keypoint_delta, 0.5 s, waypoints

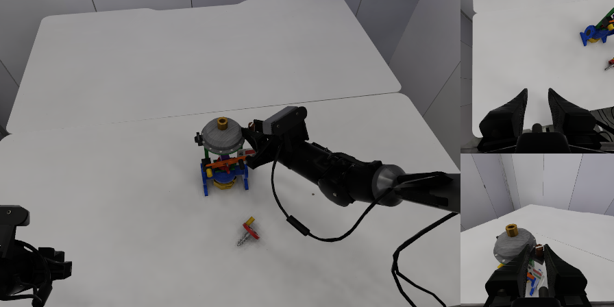R 45 497 438, -63 26 73, 76 2 65, 23. L -295 512 176, 0 87 50, 100 0 -1, 36. Camera 688, 0 80 60, 100 0 0

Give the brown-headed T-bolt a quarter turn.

R452496473583503566610503532 L500500500504500500495500500
